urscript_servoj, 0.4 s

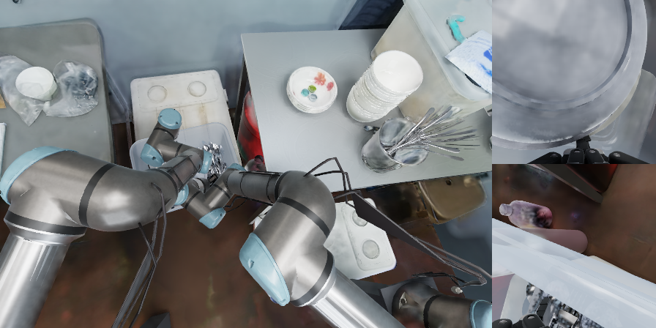R joints 129 -7 67 -146 -118 16, 542 48 -359, 25 -39 -89, -34 82 -46, 75. L joints 61 -9 64 -137 -78 -49, 706 231 -362, -3 26 -97, -34 91 25, 0. Camera 259 88 701, 31 -18 -93, -22 -97 11
servoj([2.2458, -0.1272, 1.1698, -2.5569, -2.0516, 0.2824]) # right
rq_move(38) # right
servoj([1.0703, -0.1525, 1.1228, -2.3913, -1.3619, -0.8629]) # left
rq_move(255) # left

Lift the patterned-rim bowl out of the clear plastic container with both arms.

servoj([2.2435, -0.1315, 1.1656, -2.5565, -2.0474, 0.2793]) # right
rq_move(39) # right
servoj([1.0677, -0.1512, 1.1257, -2.3924, -1.3673, -0.8627]) # left
